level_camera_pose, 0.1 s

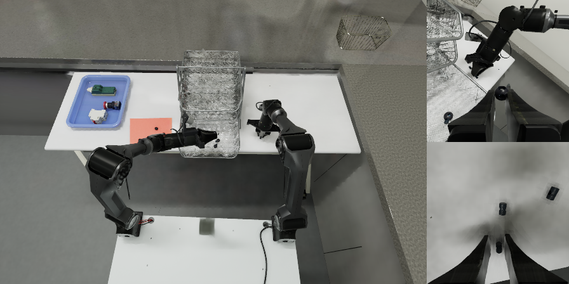R 231 960 568, 0 100 1, 95 1 -30, 16. L 4 798 467, 94 20 27, 33 -56 -76, 14. Camera 978, 0 88 48, 100 0 0
R558740392500600501595501470016 L501700367594520527533444424014

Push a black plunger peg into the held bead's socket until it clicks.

R558741392500600500595500470015 L501700367594520527533444424000
